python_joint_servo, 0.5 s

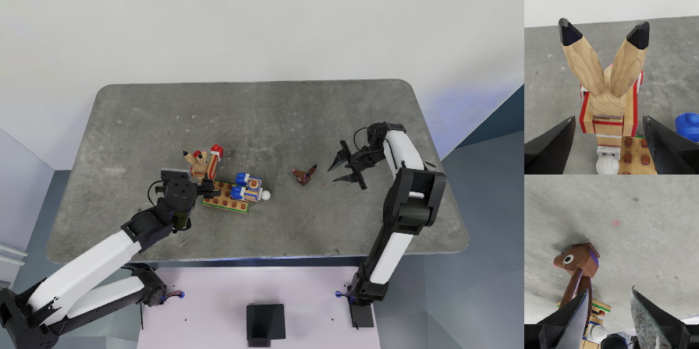R joints -8 113 88 -72 -37 53, 357 -245 93, -4 62 -78, -91 -35 -23, 34. L joints -44 54 41 -20 -34 -18, 288 173 217, 87 -8 -48, -9 -100 0, 55. Camera -90 -9 918, 48 0 -88, 0 -100 0
right.servo_j([-0.134, 1.974, 1.535, -1.260, -0.651, 0.927])
right.gripper.move(0.034)
left.servo_j([-0.761, 0.943, 0.723, -0.352, -0.592, -0.321])
left.gripper.move(0.055)

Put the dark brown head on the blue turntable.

right.servo_j([-0.100, 1.722, 1.198, -0.972, -0.576, 0.673])
right.gripper.move(0.040)
left.servo_j([-0.765, 0.942, 0.725, -0.358, -0.602, -0.327])
